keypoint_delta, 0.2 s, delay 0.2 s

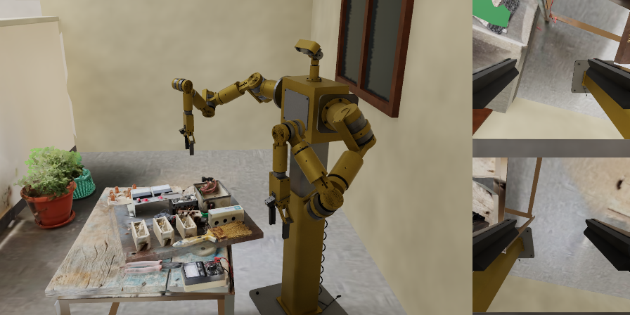R -260 770 2185, -1 100 0, -33 0 94, 91. L 153 769 1317, 2 100 1, -36 0 93, 91. Camera 876, 0 34 94, 100 0 0

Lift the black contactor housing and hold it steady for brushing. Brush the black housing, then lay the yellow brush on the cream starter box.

R516500478486500507506500492 L470501520496500491493501507
